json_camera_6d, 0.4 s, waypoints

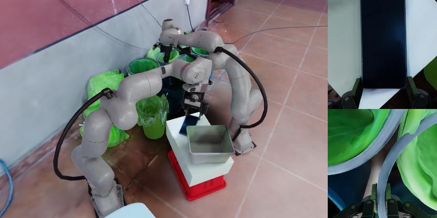R 24 -365 1660, -3 75 66, 26 -63 73, 15. L 167 46 1186, -12 89 44, -93 -25 26, 74. Camera 1236, 0 -69 -72
{"right": {"position": [0.024, -0.365, 1.660], "rotation": [-0.964, -0.192, 0.184, 0.265, -0.627, 0.732], "gripper": 0.015}, "left": {"position": [0.167, 0.046, 1.186], "rotation": [-0.345, 0.377, -0.859, -0.931, -0.254, 0.263], "gripper": 0.074}}

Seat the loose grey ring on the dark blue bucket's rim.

{"right": {"position": [0.028, -0.362, 1.658], "rotation": [-0.962, -0.188, 0.197, 0.272, -0.636, 0.722], "gripper": 0.000}, "left": {"position": [0.165, 0.048, 1.189], "rotation": [-0.347, 0.369, -0.862, -0.928, -0.271, 0.257], "gripper": 0.034}}
